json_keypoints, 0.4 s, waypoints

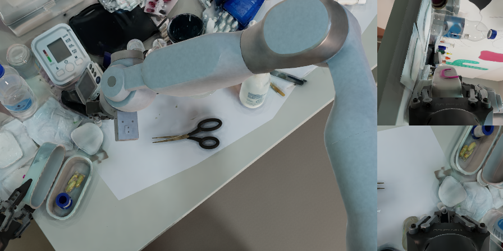R 540 41 38, 24 28 -93, 28 90 34, 14. L 449 220 72, 52 -85 3, 13 12 98, 62. Camera 101 34 1262, 26 -13 -96, -44 -90 0
{"right": {"points": [512.2, 7.6, 150.2, 535.6, 25.7, 32.6, 545.2, 56.2, 44.2]}, "left": {"points": [387.1, 322.7, 67.7, 454.5, 224.9, 111.9, 443.9, 215.3, 31.6]}}

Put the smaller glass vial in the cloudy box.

{"right": {"points": [500.9, -5.1, 188.9, 526.3, 19.3, 73.8, 532.0, 37.2, 80.6]}, "left": {"points": [387.0, 322.5, 67.8, 451.7, 222.3, 91.8, 446.4, 217.5, 51.9]}}
